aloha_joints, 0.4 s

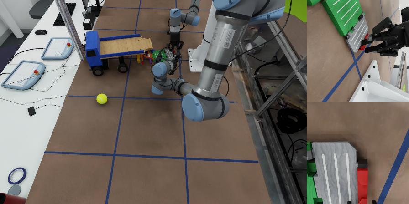R joints 15 -65 101 -64 106 160, 242 -45 34, -9 33 -94, -97 -25 1, 33. L joints -30 -110 -81 -189 -144 -85, 240 154 117, -44 -75 -50, -25 -43 87, 87. Camera 379 1118 998, 2 -57 -82, -100 -3 0
[-0.520, -1.918, -1.415, -3.305, -2.507, -1.478, 0.99, 0.262, -1.132, 1.768, -1.113, 1.853, 2.797, 0.38]

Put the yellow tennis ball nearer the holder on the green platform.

[-0.520, -1.918, -1.415, -3.305, -2.507, -1.478, 1.00, 0.278, -1.153, 1.840, -1.165, 1.867, 2.789, 0.38]
